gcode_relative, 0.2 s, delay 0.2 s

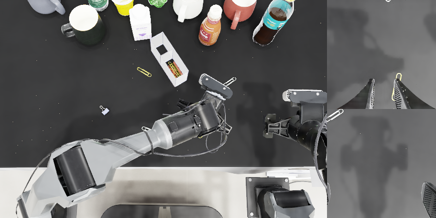R 197 -312 151, 41 -2 -91, -3 -100 1, 98. L 231 -119 81, 23 -16 -96, -54 -84 1, 20. Camera 54 -5 893, 24 -1 -97, -3 -100 0

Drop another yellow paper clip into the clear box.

T1 G91 G1 X0.0 Y0.0 Z0.0 A0.0 B0.0 C0.0 S98.2
T2 G91 G1 X-5.8 Y-2.2 Z-8.6 A0.6 B0.5 C-2.6 S19.6
